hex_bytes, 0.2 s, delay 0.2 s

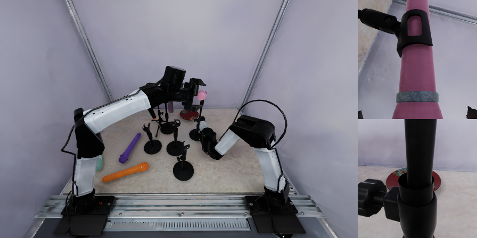R 130 570 595, -14 11 98, 99 -1 14, 14. L 106 291 511, 79 33 51, 12 -91 39, 91. Camera 662, 0 65 76, 100 0 0

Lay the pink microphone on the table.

800800800800800800FFF8047F480C8088047FC766
